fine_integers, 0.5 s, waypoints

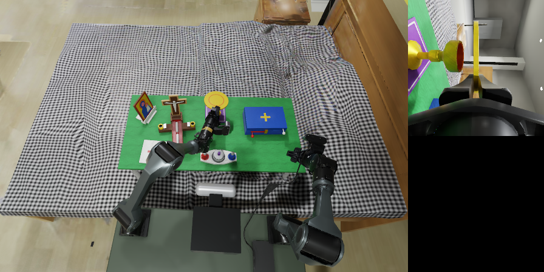R 268 -381 459, 51 -15 -85, 28 96 0, 66. L 519 -25 401, 95 -30 -10, 9 -3 100, 6. Camera -138 21 1347, 47 1 -88, 5 -100 2
26809,-38149,45855,3627,25632,-1020,6554,51917,-2521,40098,14182,10418,9396,637

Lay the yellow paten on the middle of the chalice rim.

26789,-38062,45934,3636,25584,-983,6578,51976,-2755,39737,14303,10276,9466,0
